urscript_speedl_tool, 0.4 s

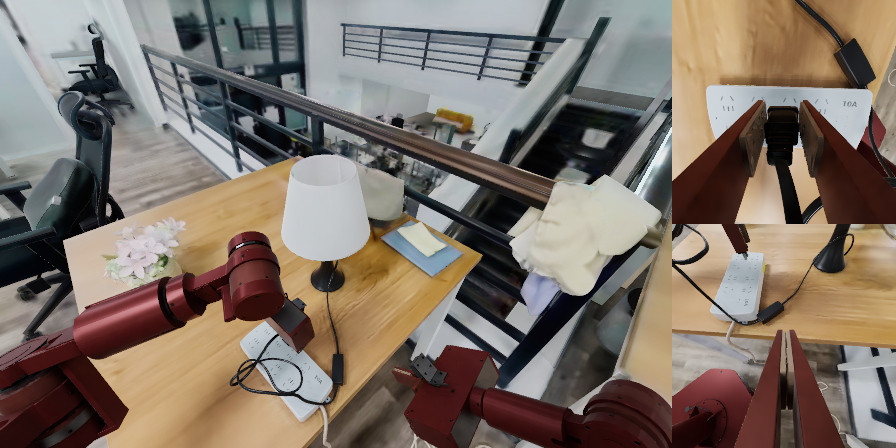R 122 522 212, -55 67 51, 68 0 73, 0. L -96 546 301, 7 99 11, 75 2 -67, 23. Base. Camera 647, 0 63 78, 100 -1 0

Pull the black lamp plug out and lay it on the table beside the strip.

speedl(in_tool([0.000, 0.000, 0.000, 0.00, 0.00, 0.00]), a=5) # right
rq_move(255) # right
speedl(in_tool([0.187, -0.017, 0.105, 0.11, 0.79, -0.28]), a=5) # left
rq_move(255) # left
set_base([0.000, 0.000, 0.000])
